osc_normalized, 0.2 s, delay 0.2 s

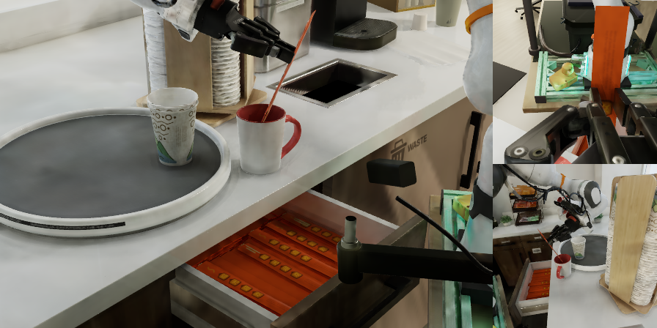R 376 -121 226, -92 7 -38, 7 100 2, 20. Camera 177 1014 613, 21 -86 -46, -97 -23 0

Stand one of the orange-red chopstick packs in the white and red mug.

[0.005, -0.004, -0.087, 0.000, 0.000, 0.000, 1.00]
